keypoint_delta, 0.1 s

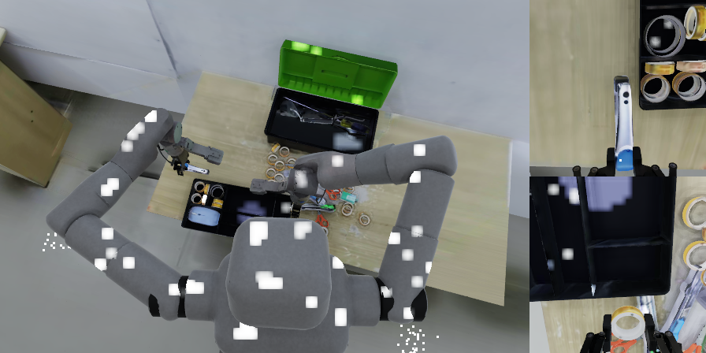R 86 1132 292, -1 100 -1, 23 1 97, 33. L -287 1110 440, 0 100 0, -20 0 -98, 18. Camera 1211, -1 94 33, 100 2 0

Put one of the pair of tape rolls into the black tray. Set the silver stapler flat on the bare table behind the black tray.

R474499507506500516497499491 L498500525502500513497500487
